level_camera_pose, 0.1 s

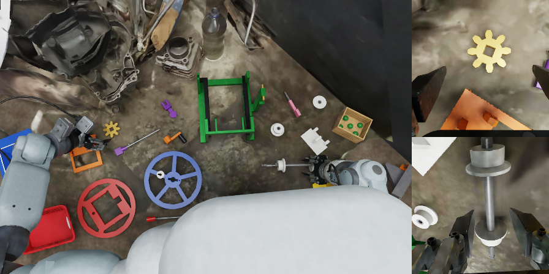R 336 1130 147, -26 94 22, 1 23 -97, 39. L -370 1136 271, 32 86 39, 77 0 -64, 89. Camera 1194, 0 98 22, 100 0 0
R584782287474594522501523403039 L407784318532586539577500436089

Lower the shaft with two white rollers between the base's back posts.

R583786288474594522501523403038 L407784318532586539577500436088
